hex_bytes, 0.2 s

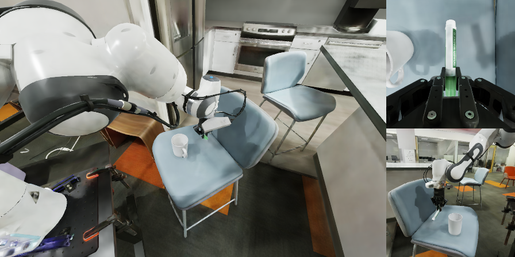R 56 596 532, -3 100 2, 94 2 35, 18. Camera 726, -1 71 70, 100 1 0

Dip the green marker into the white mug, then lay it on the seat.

7D58449467E894E7D0FFF
